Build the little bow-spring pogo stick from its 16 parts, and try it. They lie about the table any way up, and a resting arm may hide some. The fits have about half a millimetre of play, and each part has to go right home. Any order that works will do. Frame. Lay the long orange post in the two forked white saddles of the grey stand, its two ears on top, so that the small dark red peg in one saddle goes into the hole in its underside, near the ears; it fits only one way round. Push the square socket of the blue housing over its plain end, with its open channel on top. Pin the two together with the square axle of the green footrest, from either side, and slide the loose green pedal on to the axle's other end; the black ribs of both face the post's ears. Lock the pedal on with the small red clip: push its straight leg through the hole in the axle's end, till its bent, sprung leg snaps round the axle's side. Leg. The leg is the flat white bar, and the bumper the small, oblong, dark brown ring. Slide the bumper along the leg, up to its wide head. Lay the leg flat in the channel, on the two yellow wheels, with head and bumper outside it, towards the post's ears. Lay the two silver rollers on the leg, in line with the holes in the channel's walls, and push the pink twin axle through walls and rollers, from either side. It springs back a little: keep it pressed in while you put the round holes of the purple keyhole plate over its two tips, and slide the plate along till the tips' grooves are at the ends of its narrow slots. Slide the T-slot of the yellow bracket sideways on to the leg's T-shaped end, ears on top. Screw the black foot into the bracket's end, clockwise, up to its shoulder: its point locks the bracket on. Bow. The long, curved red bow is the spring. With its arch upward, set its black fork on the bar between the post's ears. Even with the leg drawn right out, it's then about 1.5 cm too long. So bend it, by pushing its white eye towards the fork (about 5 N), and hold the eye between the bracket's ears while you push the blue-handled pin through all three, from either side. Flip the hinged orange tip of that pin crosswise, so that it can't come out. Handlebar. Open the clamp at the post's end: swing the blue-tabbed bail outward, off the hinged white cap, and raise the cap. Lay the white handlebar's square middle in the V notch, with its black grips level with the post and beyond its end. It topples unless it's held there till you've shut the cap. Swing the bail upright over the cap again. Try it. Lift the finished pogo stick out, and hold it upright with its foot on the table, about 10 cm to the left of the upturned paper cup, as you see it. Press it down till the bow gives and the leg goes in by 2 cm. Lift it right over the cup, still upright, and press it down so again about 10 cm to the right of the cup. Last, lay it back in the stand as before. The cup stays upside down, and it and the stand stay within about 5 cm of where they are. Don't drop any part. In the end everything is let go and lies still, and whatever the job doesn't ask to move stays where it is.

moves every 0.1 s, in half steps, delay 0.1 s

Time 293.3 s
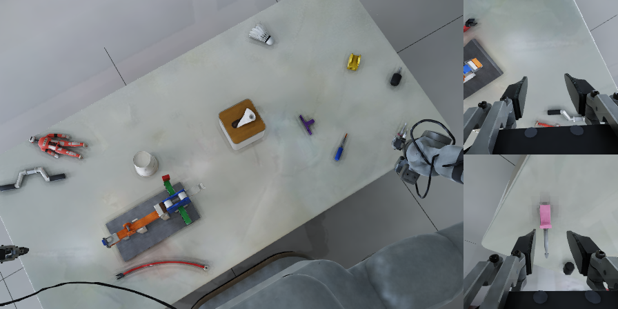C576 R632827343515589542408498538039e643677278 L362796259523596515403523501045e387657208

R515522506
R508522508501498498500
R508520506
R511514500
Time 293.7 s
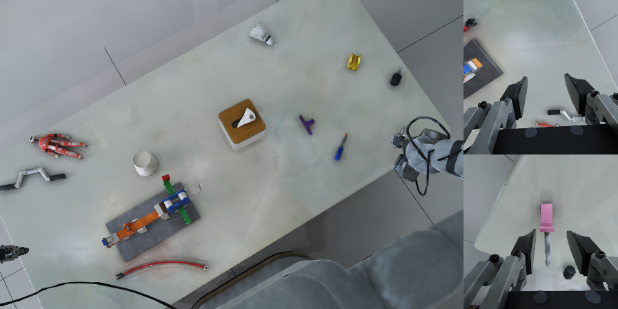C576 R633831345516589543407499537039e639678285 L362796259523596515403523501045e387657208

R508512501
R506514502
R506514502
R507514503
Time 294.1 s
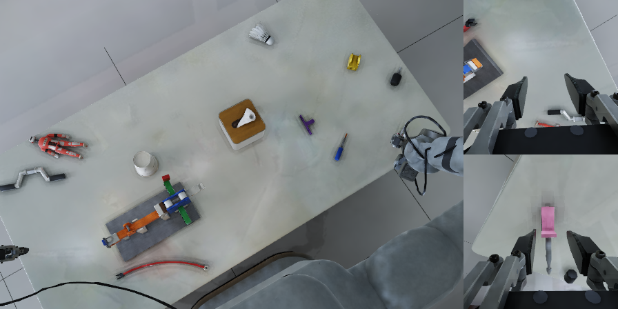C576 R633833346516589543407499537039e637679290 L362796259523596515403523501045e387657208

R508510501
R507504499498500499460
R505502498500500500460
R503500499500500500473
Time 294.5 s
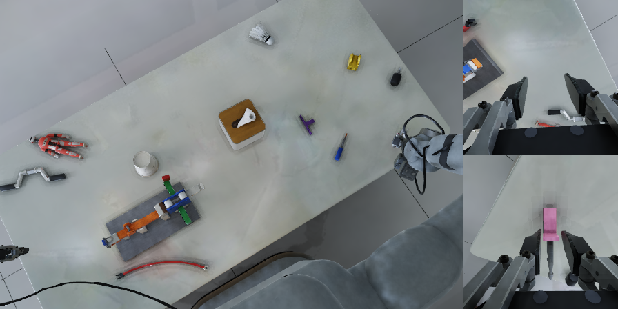C576 R634834347515589542407499536016e635679292 L362796259523596515403523501045e387657208

R503500497500500500485
R502500496500500500485
R503500497500500500485
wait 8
R486472496499498502490 L512498503496488500490
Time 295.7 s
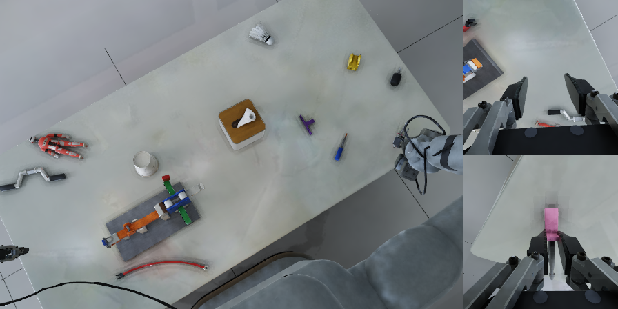C576 R634834346515589542407499536016e638679288 L362796259523596515403523501045e387657208

R475446493499496506490 L521496507493478501490
R461436505503498512490 L528494512494478499493
R438448508505494518490 L528494510496478498500e507480514
R425460502504492521490 L527496507496478500500e510476522
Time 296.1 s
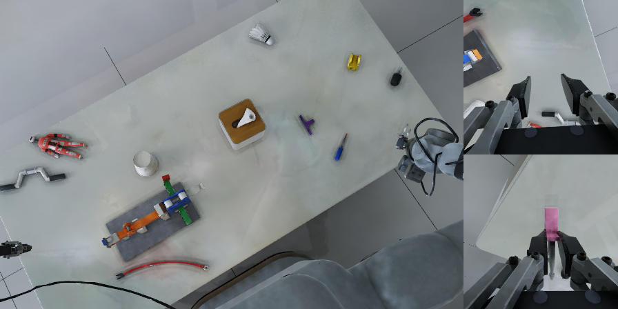C576 R630825343509590542406494533016e644677274 L367796262520597515404523482036e387655208

R421468496501490522490 L524496500491478501500
R446476503503492514490 L518498499494486499500
R447478501503492514490 L515498505496486500500e512480527
R435476494502490520490 L522496510496480500500e515474535
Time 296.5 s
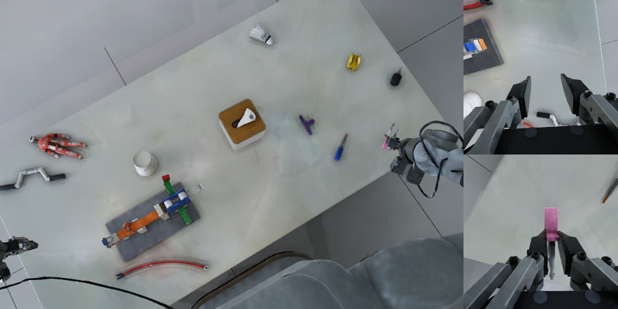C576 R617821341495591542405483526016e647677265 L371795263518597513408522468036e389652211

R428474491501490522490 L521496502493480501500
R452480495501494513490e501492492 L515498496496486500500
R450480496503492514490e501490498 L517498501497486501500
R436478492501490518490 L522496505496478500500e514478528
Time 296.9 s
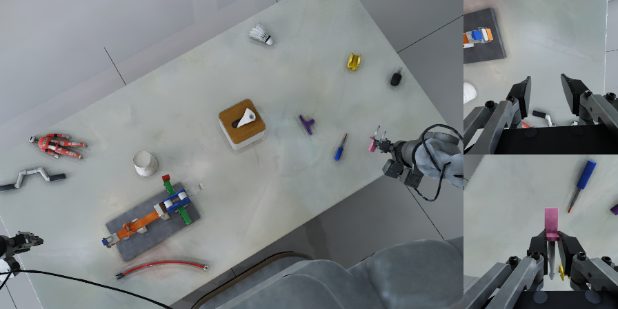C576 R606817338481589542407470521016e648676262 L374795264515598512413519455036e391648215

R429476489500488520490 L529496504494478498500e518476534
R451482496503492514490 L513498499496488500500
R452484495503492514490 L514498497496486500500
R437482490501490518490 L519496502496478500500
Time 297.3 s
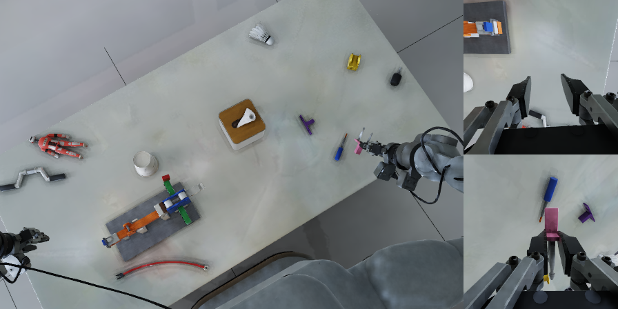C576 R594813336468585541410459514016e648676261 L378794266515598512420519443036e393645218

R429480482500488520490 L525496507496478498500
R453486488501492513490 L517498501496486498500
R452488490498492514490 L516498503496486498500
R436484486498490519490 L520496504496480498500
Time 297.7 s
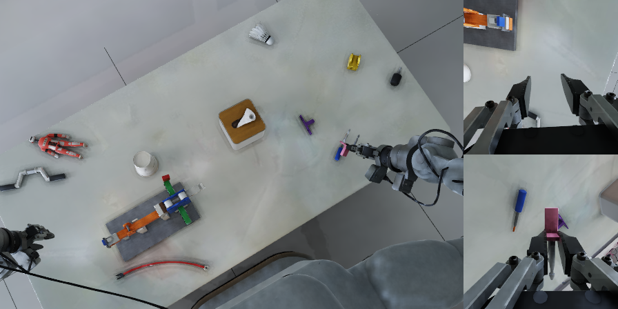C576 R583810332455581537415449508016e648676261 L382794267514598511429518432036e394643220

R428482486500488520490 L524496504496478498500
R450488489501492513490e495496522 L515496500496486500500
R450486489501492513490e493496525 L515498500496486498500
R438482486501490518490 L519496506497478497500e496500485
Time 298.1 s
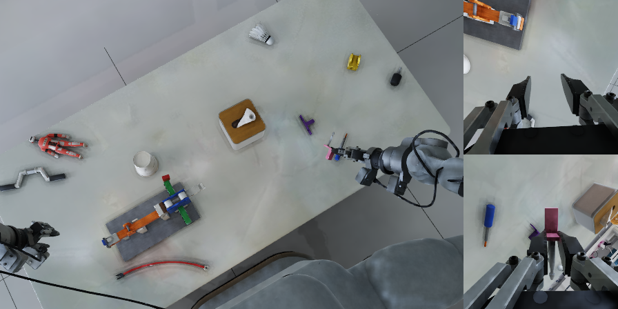C576 R572808329443575534421439503016e647676265 L386793269514598511440517422036e395642221

R427478488501488522490 L523496503496476498500e493502480
R453490488501492513490 L520496509501486498500
R456492492501494513490 L522496510500486496500
R438484488500490520490 L523496508498478495500
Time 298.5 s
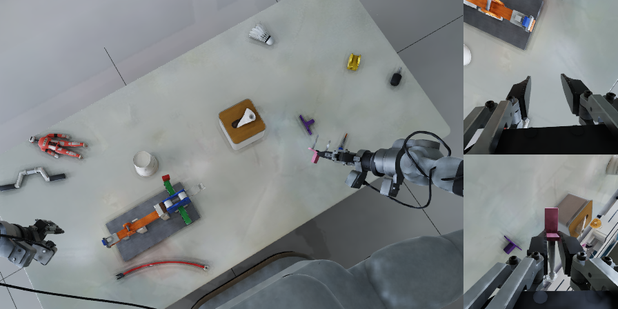C576 R560804326432567530429429497016e646676271 L389792270514598511452517414036e395642219

R430482485500488520490 L523496508497478497500
R456490492500492511490 L515496505497486497500e493506482
R455490489499492513490 L516498503497486497500e489508476
R439484489500490520490 L524496510500478496500
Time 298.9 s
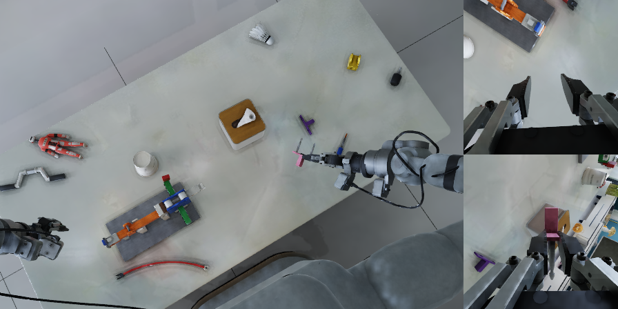C576 R549801324423558525439421493016e642677279 L392792271515598511465516408036e394642218

R431486483500488520490 L529496508498478495500
R458496486500492511490 L520496504498486495500
R458494486500492511490 L517496507500486496500
R444488484499490517490 L520496509498480495500e495504487
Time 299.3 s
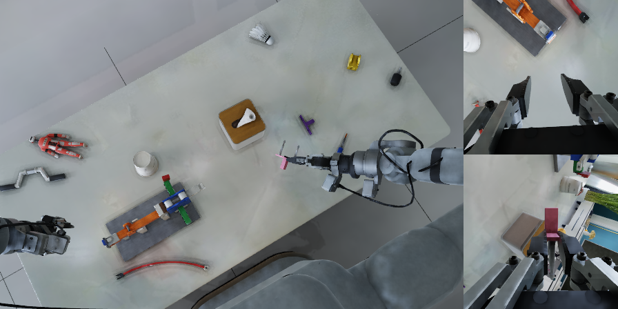C576 R537798321415548520449415489016e636679290 L396791273517598512479515403036e394642217

R430486481499488522490 L527496507497478492500e493506486
R458496486499492513490 L521498507500486496500
R459496484500492511490e474520530 L518498503498486495500
R440486487501490518490e464528537 L524496506498480490500
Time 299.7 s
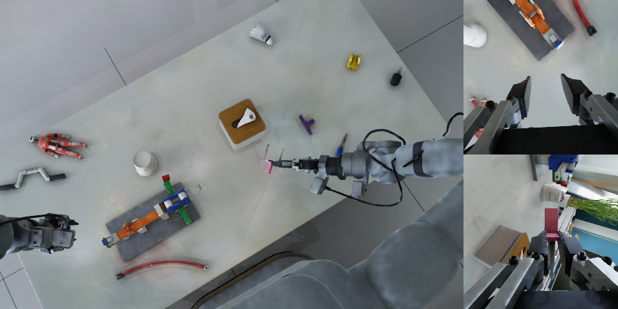C576 R527796317409538514460409486016e629683300 L400790274519597512493514401036e393642215

R423480486501488522490 L523496508499478493500
R452490495501492513490 L516498503498486495500
R453490493501492513490 L520496504499486493500
R439484491501490518490 L522496510498480490500
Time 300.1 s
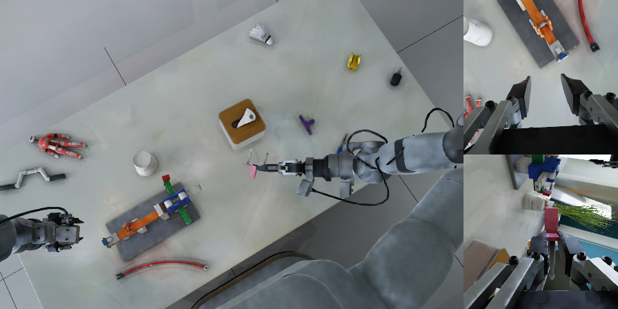C576 R516793314404526507473405484016e621688307 L404790275522597514507513401036e393643215

R423482486502488520490 L525498507498478490500
R450488494503494514490 L515500505498486495500
R451488492501494513490 L519498502497486492500
R439484491500490520490 L524496506498480490500e490512483
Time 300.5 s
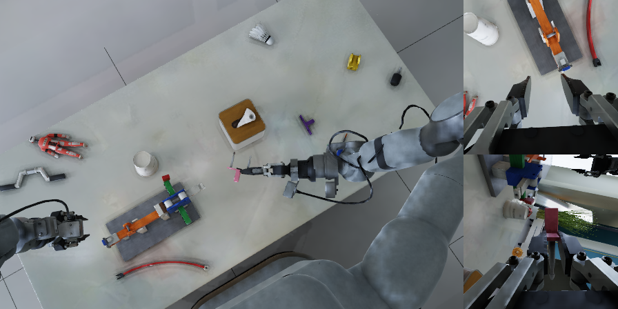C576 R505791311401515501485403483016e613695313 L407789277526595515520510403036e392644213

R423480486501488522490 L525498507498478488500e489516480
R450490496501494513490 L520498504498488490500
R450488494501494513490 L518498503497488492500
R439484491502490520490 L520498509498482490500
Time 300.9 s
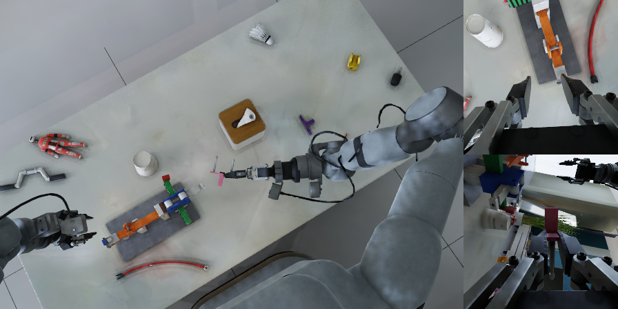C576 R493788308400503494498402482016e604702317 L411789278530594517533507406036e391646211

R423480486501488522490 L524498506497480486500
R450490496501494513490e470536500 L517500501498486490500
R450488494500494515490e471538496 L514500504497486492500
R439484491500490520490 L523496508497482488500
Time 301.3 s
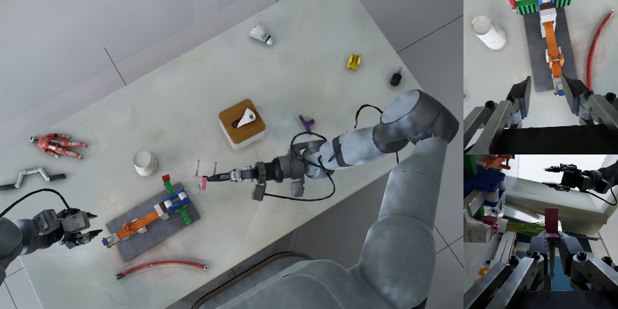C576 R482785305401490487512402482016e594710318 L414788279535592519545502411036e390647209

R423480486501488522490 L525496507496482485500
R450488496503494514490 L516500503498488490500
R480496502 L519498506497484488500e490520483
R495498507e513510490 L531496509493474480500
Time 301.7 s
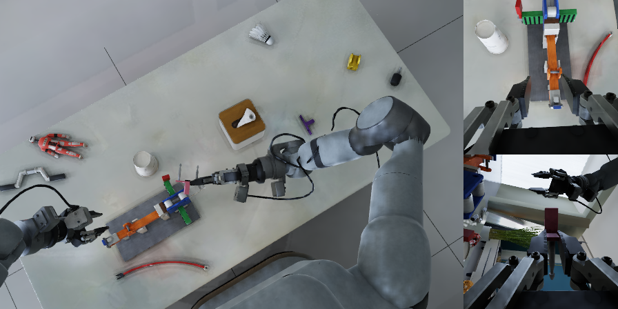C576 R473783302404481481522404483016e587716318 L418788280541589521555495417036e389650208

R496494505e516510489 L536496511492472473500
R497494507 L535496511492472473500
R495494507 L530498511491472475500
R494496504 L533496510492474473500
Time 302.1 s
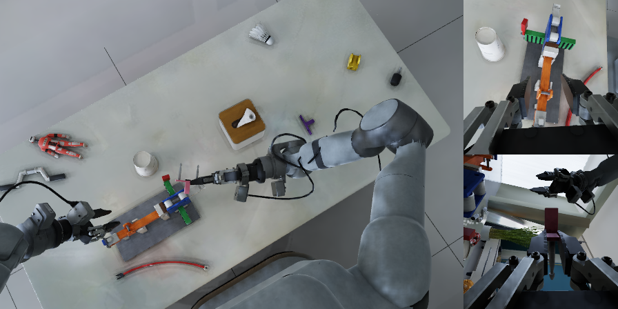C576 R473783302404481481522404483016e589717317 L426786283553581526569478431036e387655205

R494496504 L533498510490476472500
R495494502 L531498509490478472500
R495494502e510508491 L531498509491478470500e491542490
R495494502e513510490 L531498509489478469500e491544490
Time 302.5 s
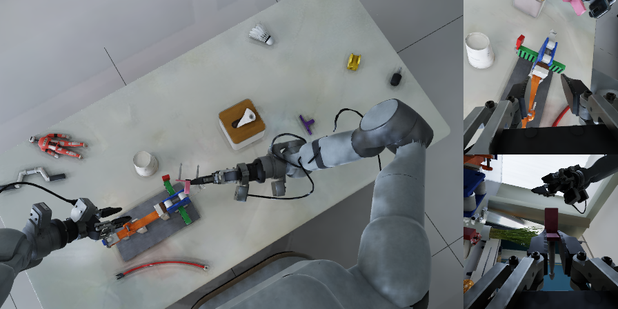C576 R473784302404481481522404483016e589717317 L432785285564570531572458445036e385662205

R495494507 L531498509490480467500
R494494504 L532498512490482467500
R494494504 L529500508487484468500
R496494505 L531500509488486467500
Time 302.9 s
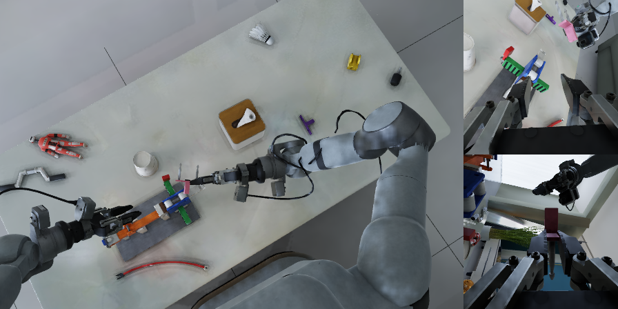C576 R472783302404481481522404483016e590718316 L439785287575556535566437460036e384670205

R496494505 L530500511488486467500
R496494505 L532504507488488467500
R496494505e510508491 L533500510489490465500
R496494505e513508490 L533502510487490464500
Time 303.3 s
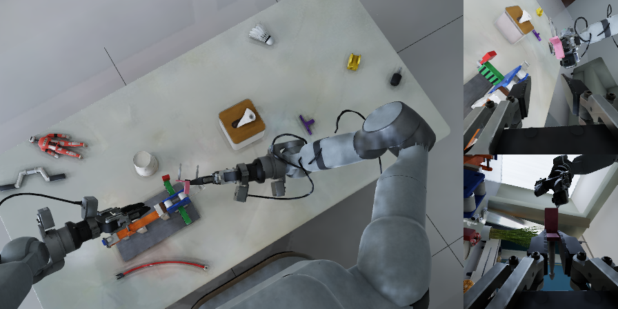C576 R472783302404481481523404483016e591719315 L446784289584538539550419471036e385679209

R498496506 L533502510486492466500e506558516
R497498503 L537502510489494465500e509562515
R497498501 L533502514493494475500
L530510511496498489500
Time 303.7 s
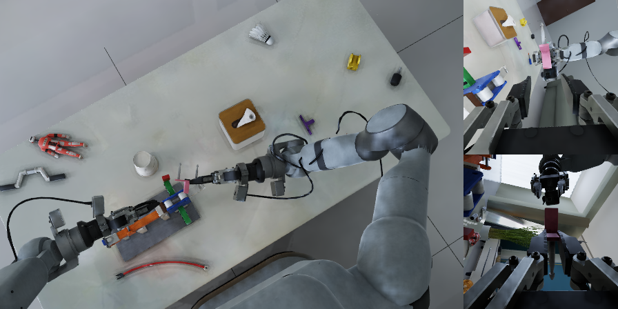C576 R472783303404481481523404483016e592719314 L454784291589521541531407480036e386688213

R497498501 L523504512499500493500
R497496503 L519502511498500495500
R497496503 L515502506498500495500
Re509506493 L515500506e502514496
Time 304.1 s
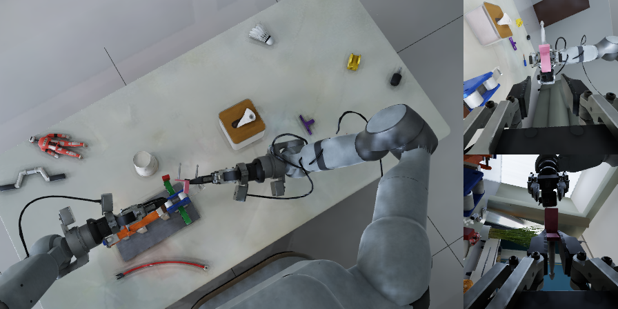C576 R472783303404481481523404483016e592720314 L458784293589518541527406481036e387692215

Re510508491 L515502506499500497500e502516494
R499498502 L511500509500498496500
L511500505
L508502501
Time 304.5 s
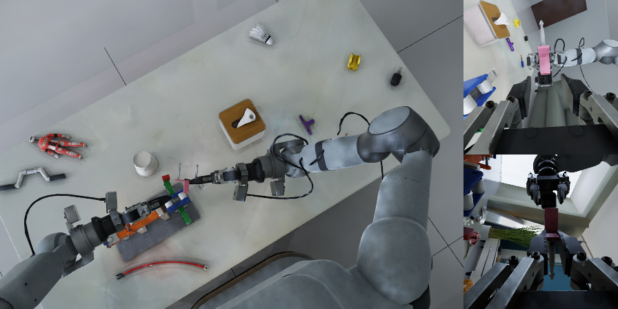C576 R472783303404481481523404483016e593720313 L460785294590516541525405482036e387694215

R497496501 L504500502
R497496501
R499498502
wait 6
L517502512
L531502518
L536500518498500499500
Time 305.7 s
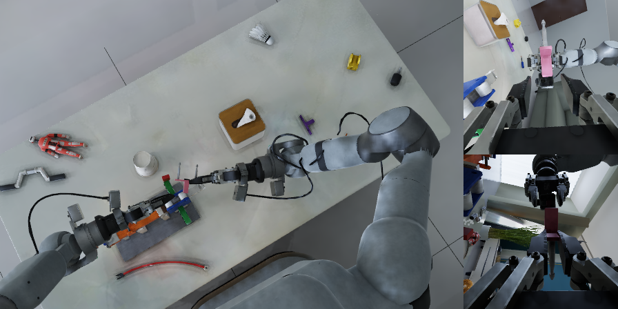C576 R472783303404480481523404483016e593720313 L464785296589516542525405482036e388695217

L527500514
L522500510
L518502508
L515502506
